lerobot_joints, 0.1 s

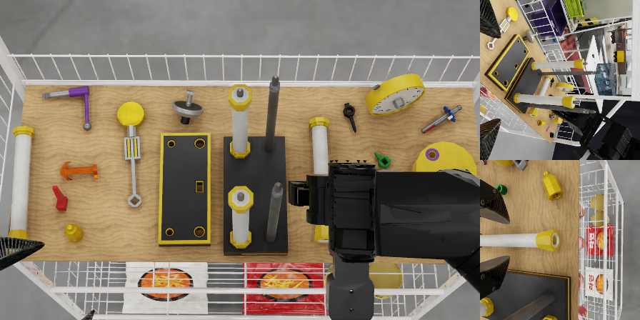R joints -54 -24 61 -76 64 -44 70, 555 -82 70, 38 1 -93, -1 100 1, 42. L joints 29 44 15 -127 34 23 -38, 421 210 186, 60 -72 -34, -77 -64 0, 94. Camera 238 30 1025, 35 0 -94, 1 -100 0
{"right_j1.pos": -53.8, "right_j2.pos": -23.6, "right_j3.pos": 61.0, "right_j4.pos": -76.1, "right_j5.pos": 63.7, "right_j6.pos": -44.2, "right_j7.pos": 69.9, "right_grip.pos": 45, "left_j1.pos": 28.8, "left_j2.pos": 44.1, "left_j3.pos": 14.9, "left_j4.pos": -126.5, "left_j5.pos": 33.7, "left_j6.pos": 23.4, "left_j7.pos": -37.6, "left_grip.pos": 100}

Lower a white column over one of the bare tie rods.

{"right_j1.pos": -54.2, "right_j2.pos": -23.0, "right_j3.pos": 61.5, "right_j4.pos": -74.8, "right_j5.pos": 64.5, "right_j6.pos": -44.6, "right_j7.pos": 69.1, "right_grip.pos": 44, "left_j1.pos": 28.8, "left_j2.pos": 44.1, "left_j3.pos": 14.9, "left_j4.pos": -126.5, "left_j5.pos": 33.7, "left_j6.pos": 23.4, "left_j7.pos": -37.6, "left_grip.pos": 100}
